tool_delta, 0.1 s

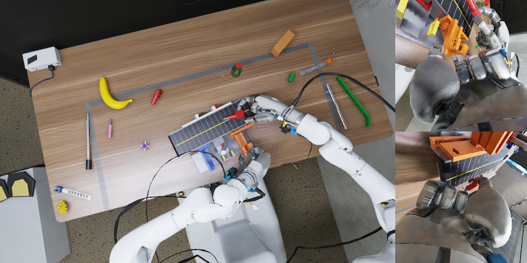R 167 994 172, -71 63 -32, 15 -31 -94, 28, tips -62 -146 230, -60 -183 230, -28 -145 132, -7 -147 129, 13 -153 122. L 190 1009 29, -29 69 67, 90 -3 43, 27, tips -67 149 217, -68 188 220, -33 152 123, -12 154 120, 8 159 113. Camera 1133, 0 99 11, 100 0 0

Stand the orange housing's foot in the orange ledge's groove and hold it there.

R500500500500500500472t500500500i500500500 L502500506500500500473t500500500i500500500m500500500
